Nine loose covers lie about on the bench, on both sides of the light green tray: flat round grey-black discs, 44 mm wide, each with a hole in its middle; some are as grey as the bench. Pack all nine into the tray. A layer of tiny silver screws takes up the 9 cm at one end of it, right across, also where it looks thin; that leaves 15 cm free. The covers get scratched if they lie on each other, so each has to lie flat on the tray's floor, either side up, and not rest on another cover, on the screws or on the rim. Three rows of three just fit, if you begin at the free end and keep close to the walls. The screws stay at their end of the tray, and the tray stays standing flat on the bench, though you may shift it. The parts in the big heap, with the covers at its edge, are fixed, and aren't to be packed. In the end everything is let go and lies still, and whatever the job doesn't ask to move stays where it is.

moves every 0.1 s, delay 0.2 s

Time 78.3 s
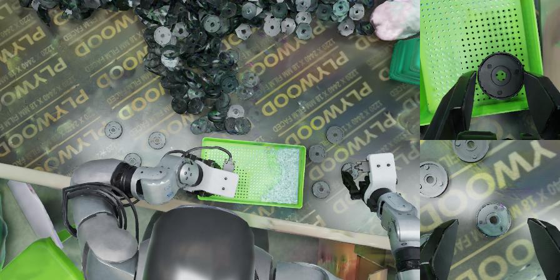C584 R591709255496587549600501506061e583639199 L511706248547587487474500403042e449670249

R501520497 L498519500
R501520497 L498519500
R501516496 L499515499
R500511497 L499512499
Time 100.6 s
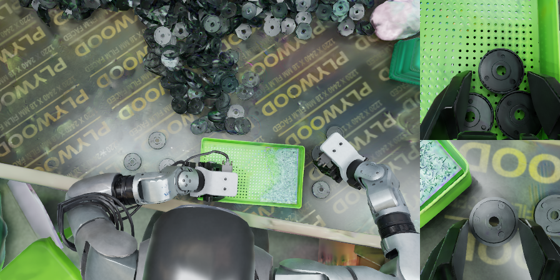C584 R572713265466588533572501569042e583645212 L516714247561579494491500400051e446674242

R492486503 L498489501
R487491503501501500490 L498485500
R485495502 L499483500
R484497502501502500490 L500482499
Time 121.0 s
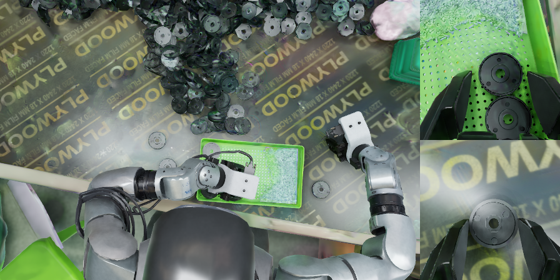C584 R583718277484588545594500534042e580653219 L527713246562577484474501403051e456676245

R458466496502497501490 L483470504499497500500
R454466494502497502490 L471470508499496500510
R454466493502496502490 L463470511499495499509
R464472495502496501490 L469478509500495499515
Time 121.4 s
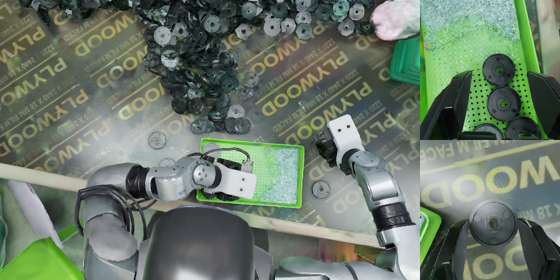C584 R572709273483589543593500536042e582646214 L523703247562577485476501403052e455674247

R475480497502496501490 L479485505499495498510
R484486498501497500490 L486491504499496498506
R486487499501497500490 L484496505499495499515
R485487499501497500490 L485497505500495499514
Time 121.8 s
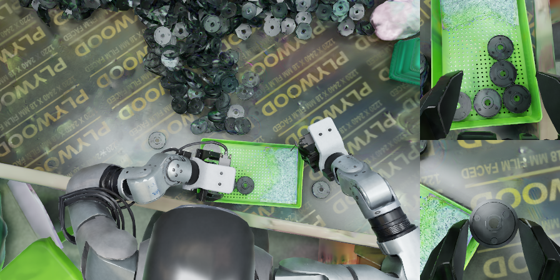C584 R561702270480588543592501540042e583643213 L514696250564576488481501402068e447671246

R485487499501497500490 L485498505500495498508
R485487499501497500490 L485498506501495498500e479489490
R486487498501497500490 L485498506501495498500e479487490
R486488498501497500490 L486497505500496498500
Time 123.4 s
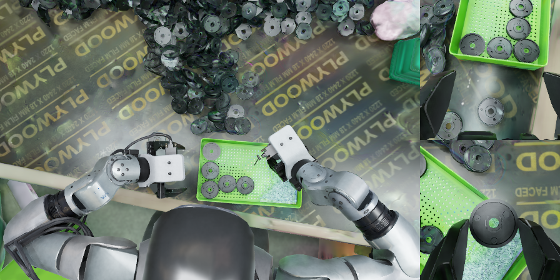C584 R541697266474587541584500554042e581647219 L491695256568574503504500400081e425659227

R484507495499497501490 L484498508501494499500
R484507495499497501490 L484498508501495499500
R485507495500497500490 L484498508501495499500
R484506495500496500490 L484498509501495499500
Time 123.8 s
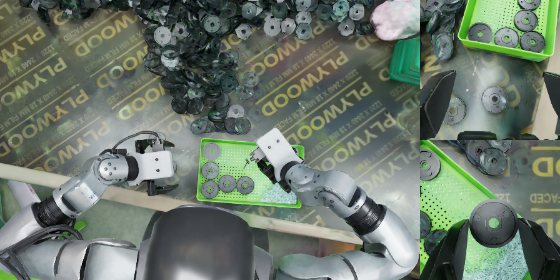C584 R536699265472588540582500557042e580651222 L486696257568573507510500401081e423655222

R484506495500496500490 L483498509501494499500
R484506495500496500490 L482498509501495500500
R485506496500496500490 L483499508501495500500
R486505496500496500490 L485499508501496500500
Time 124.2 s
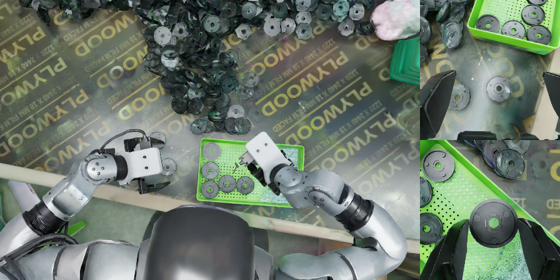C584 R530701263471588538580501560042e578655224 L481695259569572510516499401081e422653218

R490504497 L488499506501496500500
R491504497 L489499506501497500500
R491503498 L489500505
R490503498 L488500505
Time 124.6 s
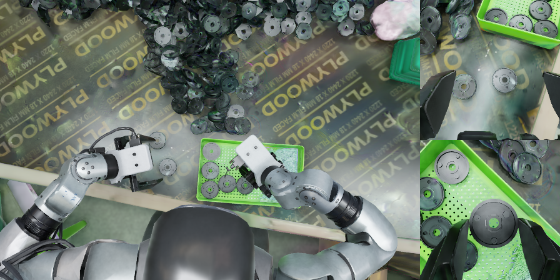C584 R526703262470588537578501563042e575658225 L477695260569571513520500402081e422652216

R491503498 L489500504500498500500
R491503497500498501490 L490500504
R492502497 L491500504
R492501498 L491500504
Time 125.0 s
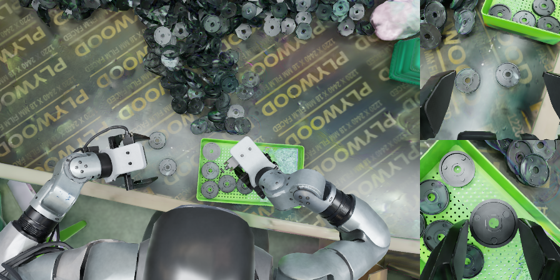C584 R524705261470588537578500563042e574660226 L475695261569571514520500402081e422651214

R492501498 L491500503500498500500
R493501499 L492500503
R494501499 L493500503
R494501499 L493501503
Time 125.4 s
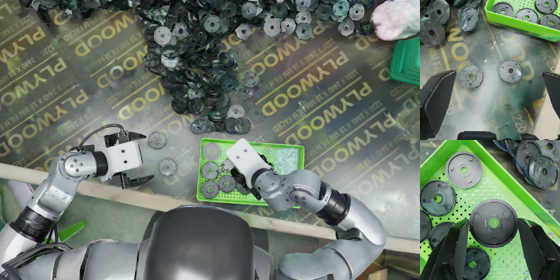C584 R522706261469588537577500564042e572662227 L473695262569571515521500402081e422651214

R494500499 L493501502500498501500
R494500499 L493501502
R494500499 L494500502
R493500499 L494500503
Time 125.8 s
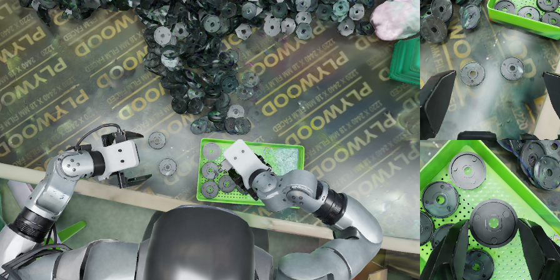C584 R521706260469588537577500564042e572663227 L471695262569570515521500402081e422651213

R493500499501498501490 L493500503
R493500499 L493501502499498500500
R494500499 L493500502
R493500498 L493500502
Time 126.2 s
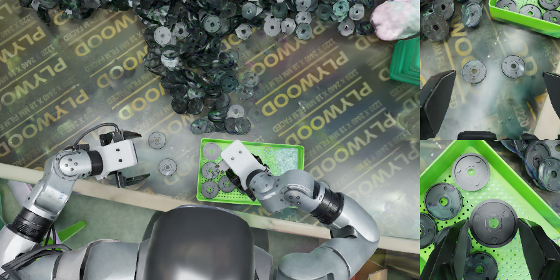C584 R520707260470588537577500564042e571664227 L470695263569571516522500402081e422651213

R493500498 L493500503
R495500499 L495500502
R496499499 L496500502
R497499499 L497500502
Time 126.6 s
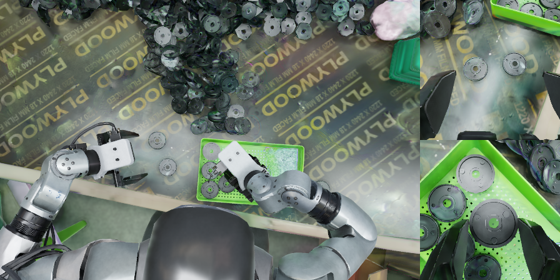C584 R518707260469588537576500565042e570664227 L469695263569571515522499403081e422651213

R497499499 L497500501
R497499499 L497500501
R497498500 L498500501
R497499500
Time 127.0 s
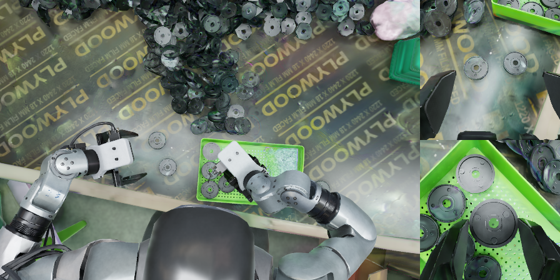C584 R518708260469588537576499565042e570665227 L469695263569571516523500403081e422651213

R498499500
hold
hold
hold
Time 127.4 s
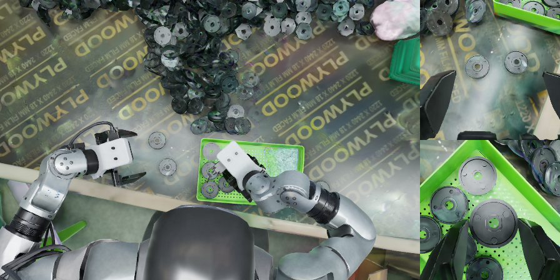C584 R518707260468587537576500565042e570665227 L468695264569571516523500403081e422651213

R500506500
R501512500
R502517501
R503518501
R502514501
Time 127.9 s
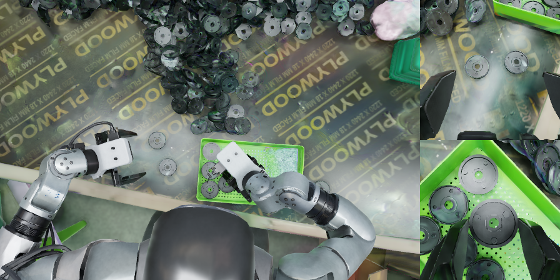C584 R518709260468587537576500565042e569665227 L468695264569571516523500403081e422651213

R502511501
R501509501
R501508500
R501507500
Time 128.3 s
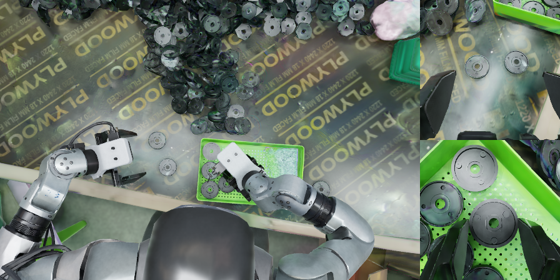C584 R518714260468587538576500565042e569666225 L468695264569571516523500403081e422651213

R499504494
R496502488
R494500484
R495500485
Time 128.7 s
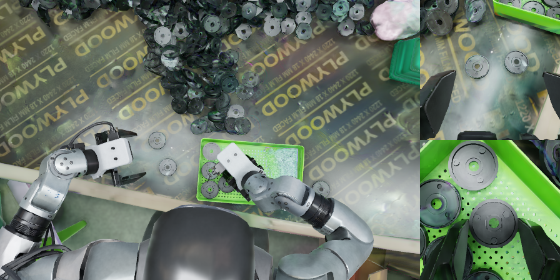C584 R518715260468587538577500564042e569667224 L468695264569571516523500403081e422651213

R496500487
R497501489
R497501491
R498501493
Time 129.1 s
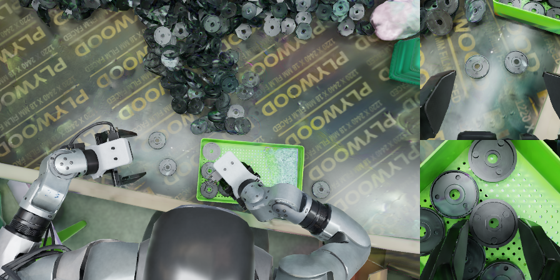C584 R516715256468587538576500564042e568668222 L468695264569571516523500403081e422651213

R499501494499499499514
R499501495498499499508
R499501496498499500505
R500501497
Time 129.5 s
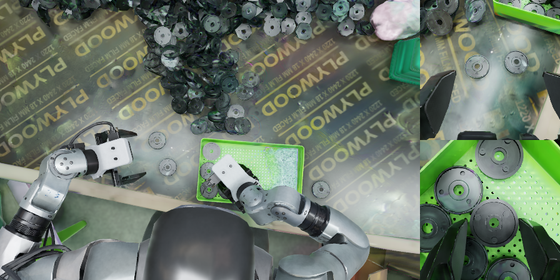C584 R515715254468587538576499565047e568669222 L468695264569571516523500403081e422651213

R501502498
hold
hold
hold
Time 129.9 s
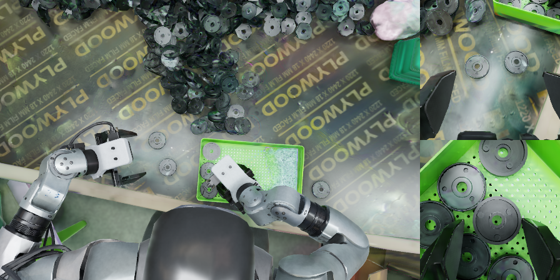C584 R515715253468587537576500565050e568669222 L468695264569571516523500403081e422651213

R500493499 L489493503500496500500
R500486500 L478485506500494500500
R501475499 L464474511501492499500
R502468500 L456467515502491499500
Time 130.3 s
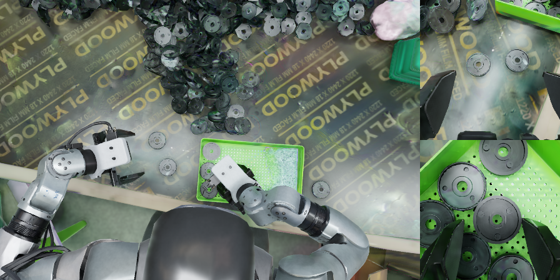C584 R515714253468588537576500565050e568669222 L466694264568571517525499403081e422650212

R508477498500501500505 L465472513502492499500
R512488497500501500505 L478481509502492499500
R516497498 L487488505501493499500
R516497499501502501500 L489491504500493499500
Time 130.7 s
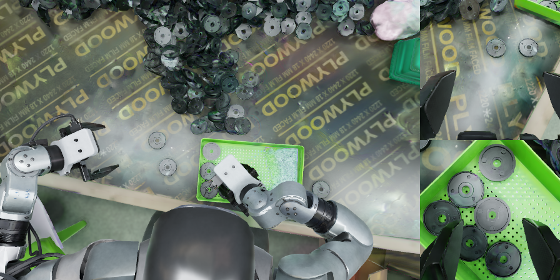C584 R517706253469588537577500564053e570666223 L454686267566571524534500406081e421647209

R517498500 L489491504500493499500
R516497501502502501500 L489492503500493499500
R514497503502502500500 L489492503501493499500
R515497503502502500505 L490493503501493499500
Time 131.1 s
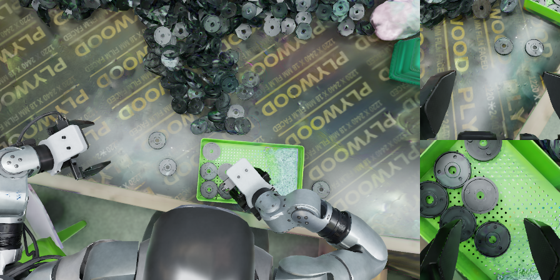C584 R523706251470588537578500563054e574663218 L450683269564571529541500409081e421647208

R516498501501502500505 L491494503500494499500
R517498501502502500500 L492494502500495499500
R516498502502502501500 L492495502500495500500
R516498503502503501500 L492494502500495500500
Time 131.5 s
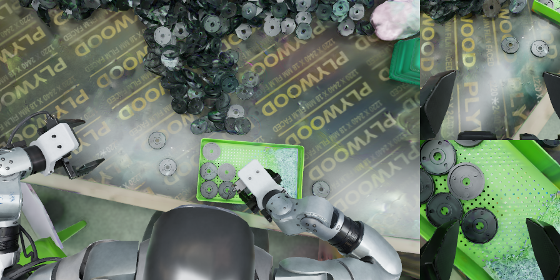C584 R529706250471588537579500561059e578658214 L447681270562571533547500412081e422647207

R517497504502503500500 L492494502500494499500
R516497503502502500500 L492494502500494499500
R516497503 L492495502500495499500
R516498503503502500500 L492495502500495499500
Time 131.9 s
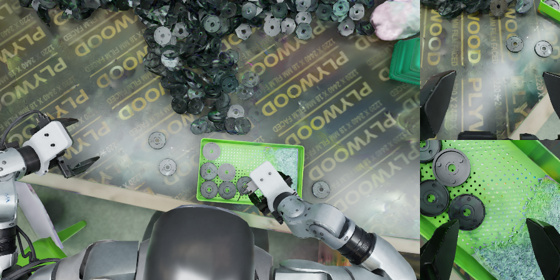C584 R535707249472588537581501559059e580653209 L444679270560571537552500414081e422646207

R517498503503502500500 L493496502500495499500
R518498503502503500500 L493495501500496499500
R519498504503502500500 L493496501500496500500
R518498504503502500500 L493495501500495500500
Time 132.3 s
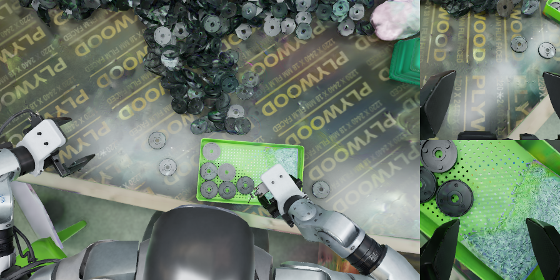C584 R540707248472588538582501557059e582647205 L442677271559571539556500417081e422646207

R519498505503502499500 L493496502500495499500
R518497505503502499500 L493495502500496499500
R518498504502502499500e501481499 L493496502500496499500
R519498504e501481500 L493495502500496500500
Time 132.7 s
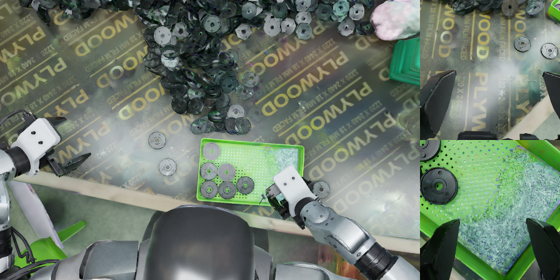C584 R546707247473588539584502555059e583641202 L440676271557571541559500419081e422646206

R519498504502502499500 L495495501500496500500
R519499503502503500500 L494496501500496500500
R519498504503502499500 L494496502501496499500
R519498504503502499500 L494496502501497499500
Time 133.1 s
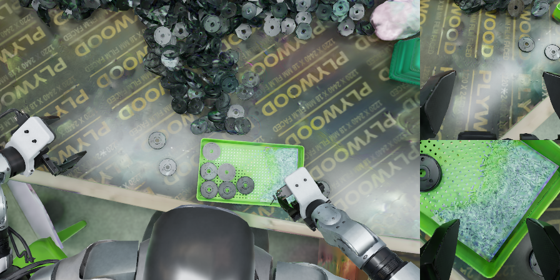C584 R551707246474588539585502553059e583635201 L438675272555571544563500422081e421645206

R519497504503501499500 L494496502500496499500
R520498504502501499500 L494496501500496500500
R520498505502501499500 L495495501500496500500
R520498504502502499500 L494495502500497500500
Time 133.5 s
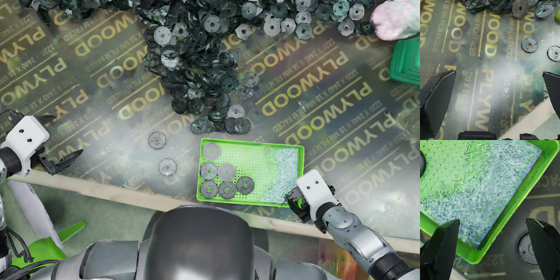C584 R557707245475588540586502550059e583632200 L436674272554571546565500424081e421645206

R520499502502502499500 L495496502500497499500
R520498503502501498500 L494496502500497499500
R519498504502501498500 L495496501501497499500
R514499503 L496497501
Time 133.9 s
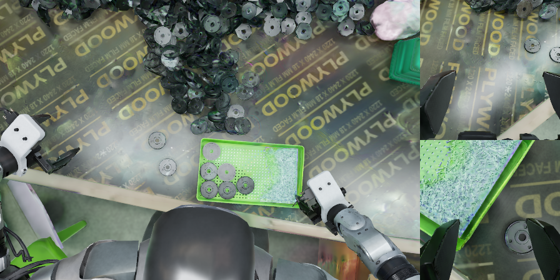C584 R562707244475588541587502548059e582630199 L435673273552571547567500426081e421645207

R513501502 L497497501
R513503501501502499500 L496498501
R514505500 L495498501
R510504499 L497498501
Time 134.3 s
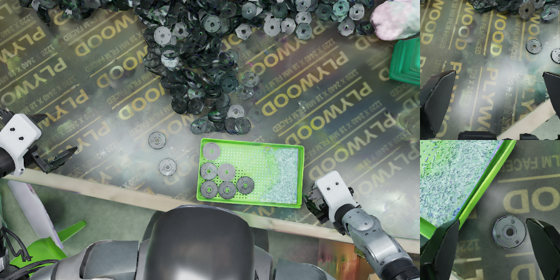C584 R567707245476587542588501548059e582629198 L434672273551571548569499428081e421645207

R508505498 L497498501
R507506499 L497498501
R508507499 L496498501
R508507497 L497499502
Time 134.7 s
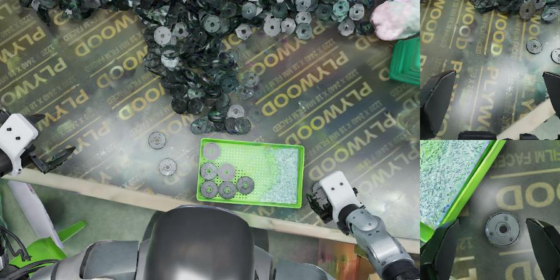C584 R569709245477587543588501547059e582631197 L433672273552570548569499428081e421644207

R508506497 L497499502
R508506498 L497499502
R508505498 L497500501
R507505498 L497500501
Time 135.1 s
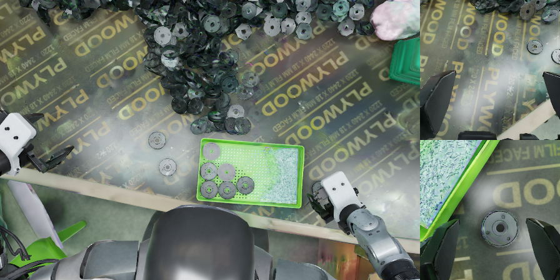C584 R570710245477587543588501547059e582633197 L432671273552570549569499428081e421644207

R506504498 L497500501
R506504499 L498500501
R506504498 L498499501
R507504499 L498499500
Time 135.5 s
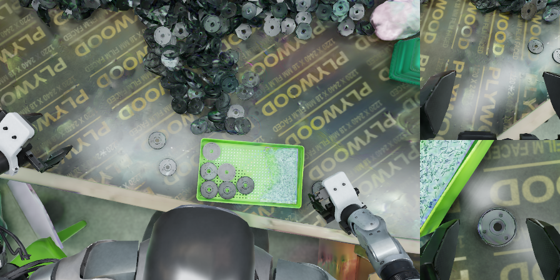C584 R571712245476587543588501547059e582634196 L432671274552570549569499428081e421644207

R507503499 L498499501
R506503499 L498499501
R506504499 L498499501
R506504499 L498500501
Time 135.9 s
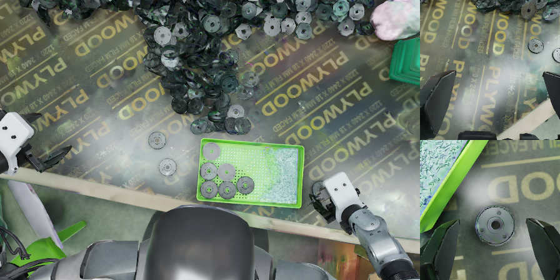C584 R572713244477587543588501547059e582635196 L431671274552570549569499428081e421644207

R507504499 L498500501
R506503498
R505502499 Le500495499
R505501499 Le500495499
